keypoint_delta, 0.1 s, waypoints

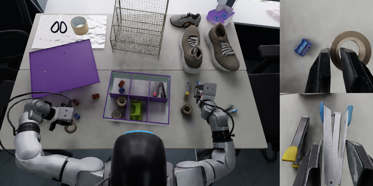R 293 787 362, 11 62 78, 99 2 -15, 25. L -286 789 217, 43 90 -6, -6 -4 -100, 11. Camera 851, 1 91 41, 100 -1 0

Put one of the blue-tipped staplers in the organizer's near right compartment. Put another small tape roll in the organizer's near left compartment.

R503494500524499496476498504 L502494501502501514500500492
